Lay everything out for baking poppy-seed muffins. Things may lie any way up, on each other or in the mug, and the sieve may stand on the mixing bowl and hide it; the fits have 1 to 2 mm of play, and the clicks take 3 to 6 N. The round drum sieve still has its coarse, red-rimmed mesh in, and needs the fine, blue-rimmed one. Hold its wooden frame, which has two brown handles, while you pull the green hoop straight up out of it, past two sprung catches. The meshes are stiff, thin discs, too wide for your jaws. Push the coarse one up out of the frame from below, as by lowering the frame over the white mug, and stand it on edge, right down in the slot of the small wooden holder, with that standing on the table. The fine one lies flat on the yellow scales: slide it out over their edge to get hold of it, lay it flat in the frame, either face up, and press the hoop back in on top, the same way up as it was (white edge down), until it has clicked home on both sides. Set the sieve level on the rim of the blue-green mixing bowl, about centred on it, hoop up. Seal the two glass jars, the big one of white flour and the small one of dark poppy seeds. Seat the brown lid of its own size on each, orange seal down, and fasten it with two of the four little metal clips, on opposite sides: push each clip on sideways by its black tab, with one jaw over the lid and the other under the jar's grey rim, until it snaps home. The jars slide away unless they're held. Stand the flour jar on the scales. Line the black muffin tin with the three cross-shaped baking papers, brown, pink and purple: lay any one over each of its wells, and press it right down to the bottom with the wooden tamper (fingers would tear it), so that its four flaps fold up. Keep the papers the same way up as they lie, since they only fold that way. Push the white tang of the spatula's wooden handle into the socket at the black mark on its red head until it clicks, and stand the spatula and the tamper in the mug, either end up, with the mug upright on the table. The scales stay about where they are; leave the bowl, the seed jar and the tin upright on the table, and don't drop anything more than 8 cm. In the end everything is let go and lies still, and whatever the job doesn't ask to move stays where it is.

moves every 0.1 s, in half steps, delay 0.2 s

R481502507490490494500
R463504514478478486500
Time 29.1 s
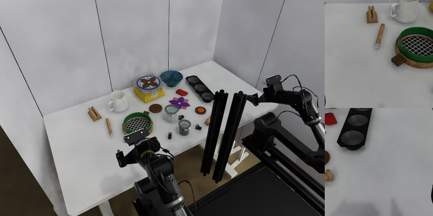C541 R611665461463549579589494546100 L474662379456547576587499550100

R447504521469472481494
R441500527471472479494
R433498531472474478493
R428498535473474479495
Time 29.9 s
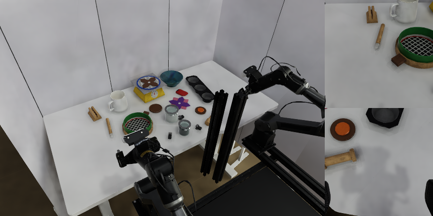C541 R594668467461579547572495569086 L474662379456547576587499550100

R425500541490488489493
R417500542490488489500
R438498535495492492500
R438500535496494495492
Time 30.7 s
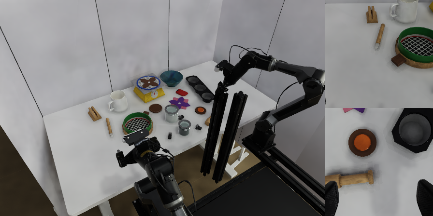C541 R572670477468590529562496578072 L474662379456547576587499550100

R430500536500494500493
R417502542500494500500
R438500532
R436500531502496504493
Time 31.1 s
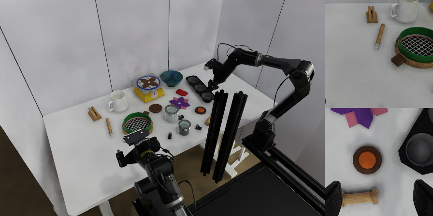C541 R560672484470592526559496581065 L474662379456547576587499550100

R428502535501496506493
R415502541503496507500
R436502531501496506500
R436500531503496507493
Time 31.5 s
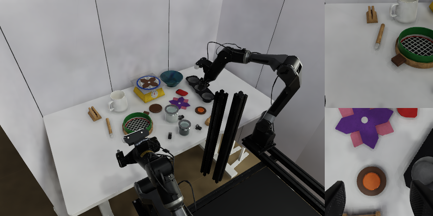C541 R551673488469592525557497582059 L474662379456547576587499550100

R429502534503496507493
R416502540505496508500
R436502531505496508500
R434500530505498508495
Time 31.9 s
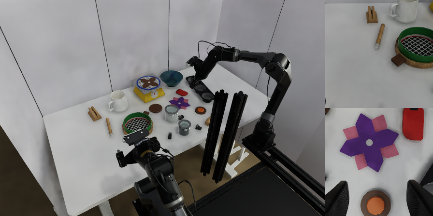C541 R541675493467591525556498583052 L474662379456547576587499550100

R427500534505498510495
R416502540507496511500
R436500531505498510500
R436500531505498510500
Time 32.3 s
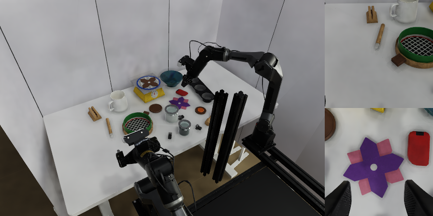C541 R530676498463589526555498584048 L474662379456547576587499550100

R428500533505498510500
R415500539506498513500
R437500529505498510500
R437500529507498511500
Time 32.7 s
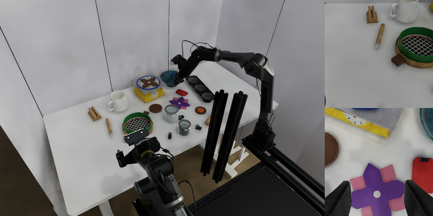C541 R520677503459587527554499584048 L474662379456547576587499550100

R429500534508498514500
R420498537509498515500
R436498531506498513500
R445498524507498511500
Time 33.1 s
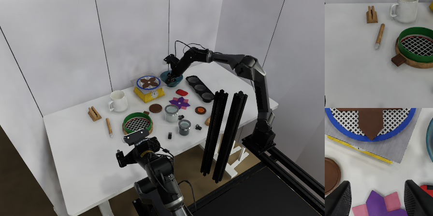C541 R507679509454584530553499585048 L474662379456547576587499550100

R450496523507498511500
R451494521507498511500
R458494518505498510500
R466494517506498509500
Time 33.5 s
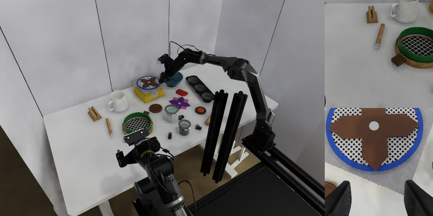C541 R501681512451581531553500585048 L474662379456547576587499550100

R471494513505498508500
R474492512505498508500
R475492510505498508500
R475492510506498506500
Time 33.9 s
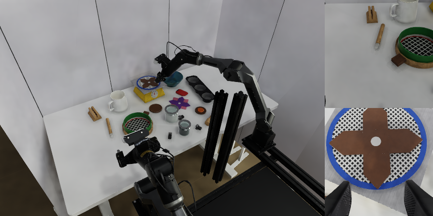C541 R496681514448579532553501585048 L474662379456547576587499550100

R475492510506498506500
R480492509506498506500
R489492507504498505500
R492492505
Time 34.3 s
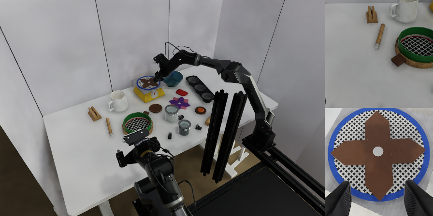C541 R493681515446578532553501585048 L474662379456547576587499550100

R492492505
R492492505
R494492506
R495494504
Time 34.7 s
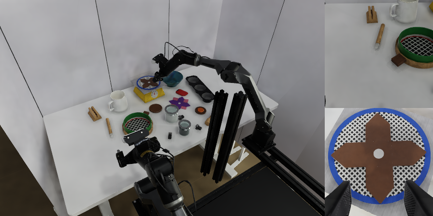C541 R493681515446577533552501585048 L474662379456547576587499550100

R496496502
R499496502
hold
hold
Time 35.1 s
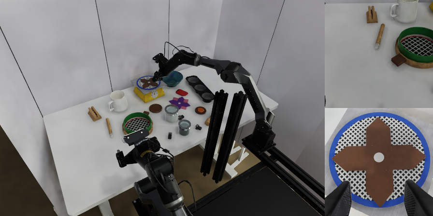C541 R492681516445576533552500585048 L474662379456547576587499550100

hold
R496504502
R495510504
R494512506
R494514506500502500500
R492514505
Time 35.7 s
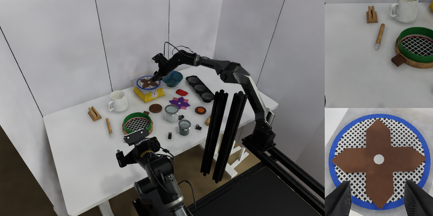C541 R491682516445576533552500586048 L474662379456547576587499550100

R492512505
R491512506
R491514506
R492512505
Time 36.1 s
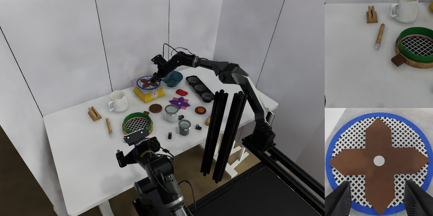C541 R490684517444576533552500586048 L474662379456547576587499550100

R495514504501504498500
R495514504
R495512504
R496514502
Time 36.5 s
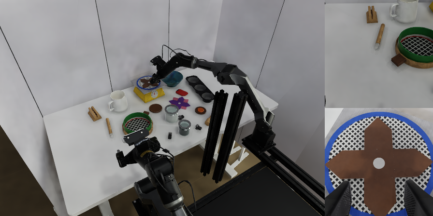C541 R489686518445576534553500585048 L474662379456547576587499550100

R499516502
R500514500
R503518499
R506520499
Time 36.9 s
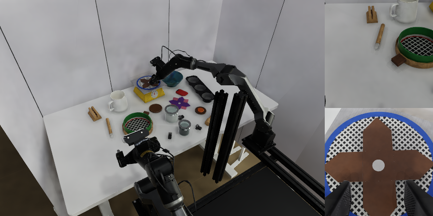C541 R488687518444576535553500585048 L474662379456547576587499550100

R507524497
R507524497
R507518497
R506508499
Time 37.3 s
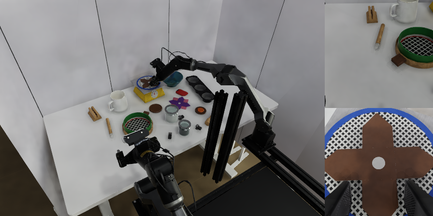C541 R488691518445576534553500585048 L474662379456547576587499550100

R506504499
R506502499
R506500499
R506500499
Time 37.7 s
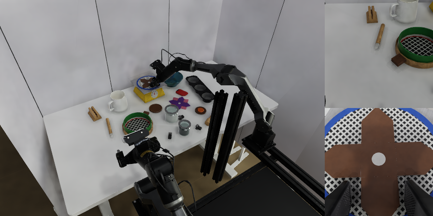C541 R488692518445576534553500585048 L474662379456547576587499550100

R506500499
R504500498
hold
hold
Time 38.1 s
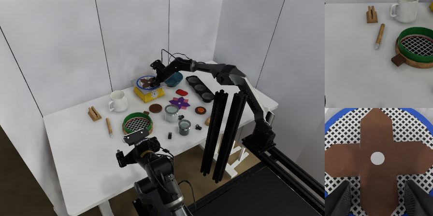C541 R489692518445576535553500585048 L474662379456547576587499550100

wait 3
R500502500
R501506498
R500506500
R500504500
R500504500500500500495
R500504500500500500495
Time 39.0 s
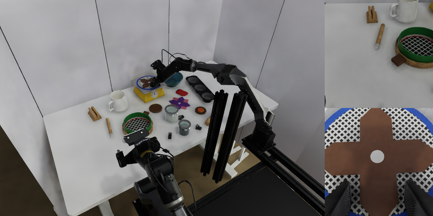C541 R489692518446576535553499585048 L474662379456547576587499550100

R500504500500500500495
R498504499500500500495
R500504500500500500495
R500504500498500499495
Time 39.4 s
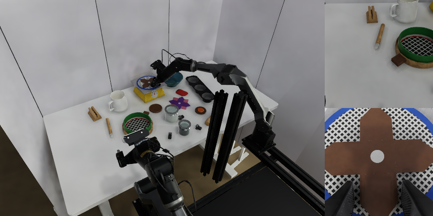C541 R489692518445576535553500585040 L474662379456547576587499550100

R500504500498500499495
R500504500498500499495
R500504500498500499495
R500504500498500499495
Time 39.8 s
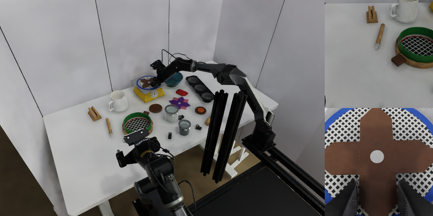C541 R489692518445576535553500585035 L474662379456547576587499550100

R500502500498500499495
R500486500500500500508
R500470500
R500458500
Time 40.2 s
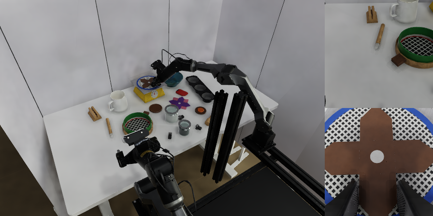C541 R489692518446577535554499584034 L474662379456547576587499550100

R498448499
R522450483498498499500
R545454469497496498500
R563452459496494495500
